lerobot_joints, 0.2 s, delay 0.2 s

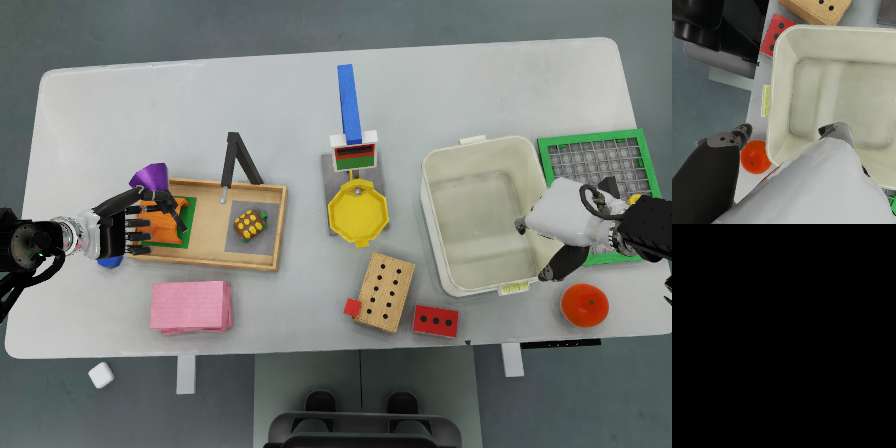R joints 122 -62 -51 105 -91 12 14, 341 -262 132, -18 9 -98, 95 28 -15, 60, tips 42 85 228, 50 164 224, 11 109 168, -6 123 161, -22 138 155. L joints -78 61 18 -81 -30 3 34, 437 312 82, 54 -74 -40, -25 32 -92, 27, tips -33 98 227, -44 144 229, -16 105 170, 1 120 164, 17 134 159. Camera 160 -10 869, 29 5 -96, 1 -100 -5
{"right_j1.pos": 122.1, "right_j2.pos": -61.9, "right_j3.pos": -51.0, "right_j4.pos": 105.3, "right_j5.pos": -90.9, "right_j6.pos": 11.6, "right_j7.pos": 14.4, "right_grip.pos": 63, "right_thumb_x.pos": 41.8, "right_thumb_y.pos": 84.6, "right_thumb_z.pos": 228.2, "right_index_x.pos": 50.0, "right_index_y.pos": 163.7, "right_index_z.pos": 223.7, "right_middle_x.pos": 10.8, "right_middle_y.pos": 109.2, "right_middle_z.pos": 167.9, "right_ring_x.pos": -5.8, "right_ring_y.pos": 123.4, "right_ring_z.pos": 161.1, "right_little_x.pos": -22.4, "right_little_y.pos": 137.7, "right_little_z.pos": 155.4, "left_j1.pos": -78.4, "left_j2.pos": 61.5, "left_j3.pos": 17.9, "left_j4.pos": -80.7, "left_j5.pos": -29.8, "left_j6.pos": 3.4, "left_j7.pos": 34.5, "left_grip.pos": 28, "left_thumb_x.pos": -33.0, "left_thumb_y.pos": 98.1, "left_thumb_z.pos": 227.3, "left_index_x.pos": -44.1, "left_index_y.pos": 144.0, "left_index_z.pos": 229.4, "left_middle_x.pos": -15.7, "left_middle_y.pos": 105.2, "left_middle_z.pos": 169.9, "left_ring_x.pos": 0.8, "left_ring_y.pos": 120.2, "left_ring_z.pos": 164.3, "left_little_x.pos": 17.5, "left_little_y.pos": 134.2, "left_little_z.pos": 158.6}

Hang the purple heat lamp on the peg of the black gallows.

{"right_j1.pos": 122.1, "right_j2.pos": -61.9, "right_j3.pos": -51.0, "right_j4.pos": 105.3, "right_j5.pos": -90.9, "right_j6.pos": 11.6, "right_j7.pos": 14.4, "right_grip.pos": 63, "right_thumb_x.pos": 41.6, "right_thumb_y.pos": 84.4, "right_thumb_z.pos": 228.2, "right_index_x.pos": 49.9, "right_index_y.pos": 163.6, "right_index_z.pos": 223.8, "right_middle_x.pos": 10.8, "right_middle_y.pos": 109.2, "right_middle_z.pos": 167.9, "right_ring_x.pos": -5.8, "right_ring_y.pos": 123.4, "right_ring_z.pos": 161.1, "right_little_x.pos": -22.4, "right_little_y.pos": 137.7, "right_little_z.pos": 155.3, "left_j1.pos": -74.2, "left_j2.pos": 63.9, "left_j3.pos": 15.4, "left_j4.pos": -84.9, "left_j5.pos": -45.4, "left_j6.pos": 3.3, "left_j7.pos": 32.4, "left_grip.pos": 13, "left_thumb_x.pos": -33.0, "left_thumb_y.pos": 98.0, "left_thumb_z.pos": 227.4, "left_index_x.pos": -44.1, "left_index_y.pos": 143.9, "left_index_z.pos": 229.3, "left_middle_x.pos": -15.7, "left_middle_y.pos": 105.2, "left_middle_z.pos": 169.9, "left_ring_x.pos": 0.8, "left_ring_y.pos": 120.2, "left_ring_z.pos": 164.3, "left_little_x.pos": 17.5, "left_little_y.pos": 134.2, "left_little_z.pos": 158.6}
